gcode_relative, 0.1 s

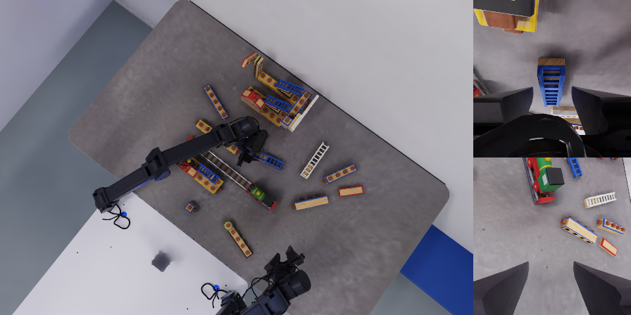R 272 -329 184, 55 22 -80, 83 -25 50, 52. L 510 -48 39, 12 -63 -77, 98 19 0, 45. Camera 296 -116 1526, 10 9 -99, 61 -79 -1

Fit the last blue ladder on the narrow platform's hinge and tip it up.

T1 G91 G1 X0.0 Y0.0 Z0.0 A0.0 B0.0 C0.0 S52.0
T2 G91 G1 X0.1 Y-1.3 Z-3.1 A0.0 B0.0 C0.0 S44.8
